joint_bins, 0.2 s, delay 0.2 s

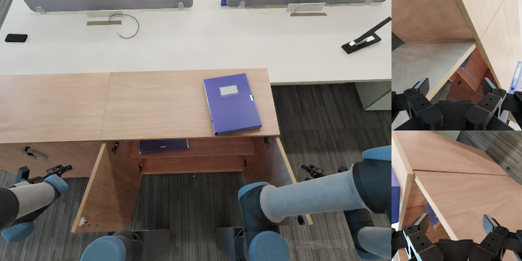R joints -267 -60 131 -128 -55 -50, 292 -543 403, 55 48 -68, -51 -46 -73, 85. L joints -133 -68 137 -159 -135 1, 301 513 486, 51 -48 -71, 51 -50 70, 85. Camera 76 -34 1442, 40 -1 -92, -3 -100 -1

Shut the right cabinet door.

129 134 127 124 127 130 254 128 136 128 120 128 128 255
